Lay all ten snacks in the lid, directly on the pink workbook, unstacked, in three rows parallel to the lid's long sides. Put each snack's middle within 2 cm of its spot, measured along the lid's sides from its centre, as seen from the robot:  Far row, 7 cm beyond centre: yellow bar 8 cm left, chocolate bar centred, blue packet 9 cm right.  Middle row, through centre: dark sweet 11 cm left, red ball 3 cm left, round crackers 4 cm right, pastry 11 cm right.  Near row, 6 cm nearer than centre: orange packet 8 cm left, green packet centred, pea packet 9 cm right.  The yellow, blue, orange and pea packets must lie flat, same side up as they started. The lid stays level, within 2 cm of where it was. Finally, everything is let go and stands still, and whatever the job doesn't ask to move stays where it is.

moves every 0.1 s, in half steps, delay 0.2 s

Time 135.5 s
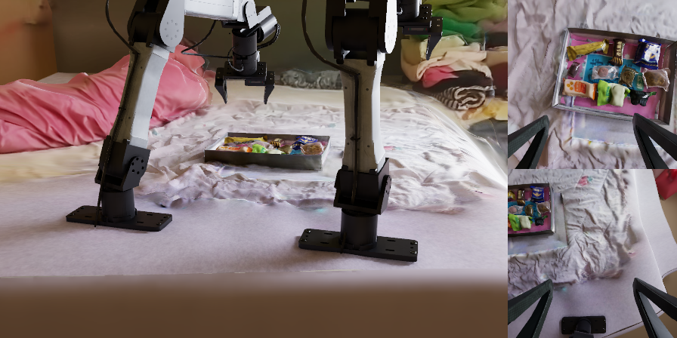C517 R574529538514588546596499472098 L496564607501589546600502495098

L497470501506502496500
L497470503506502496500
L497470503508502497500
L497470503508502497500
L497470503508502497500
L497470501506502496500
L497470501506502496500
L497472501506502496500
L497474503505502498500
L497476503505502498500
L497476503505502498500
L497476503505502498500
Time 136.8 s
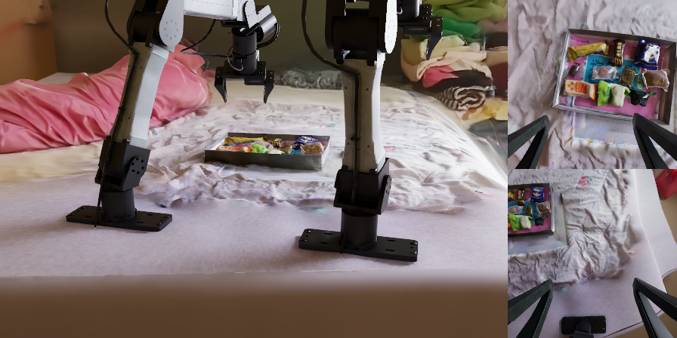C517 R574529538514588546596499472098 L495564607501589546600502495098

done
